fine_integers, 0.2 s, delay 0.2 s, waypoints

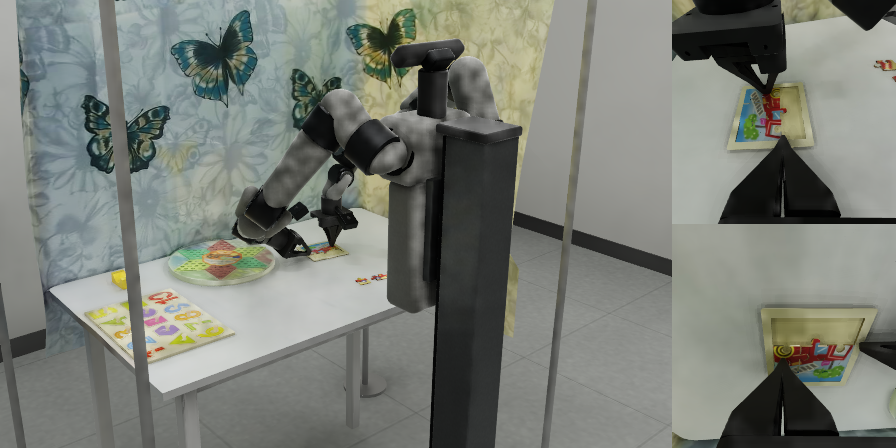R 471 -134 17, 0 0 -100, 17 99 0, 0. L 461 -41 16, -14 -82 -55, -98 21 -6, 0. Camera -1113 1165 818, 72 -60 -34, -64 -77 0
47095,-13353,1678,2699,31282,63,0,46097,-4105,1637,14044,-17929,8253,0

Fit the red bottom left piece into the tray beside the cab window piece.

46480,-12843,2878,2714,31297,-39,4134,44983,-3229,-371,14371,-17861,7619,0
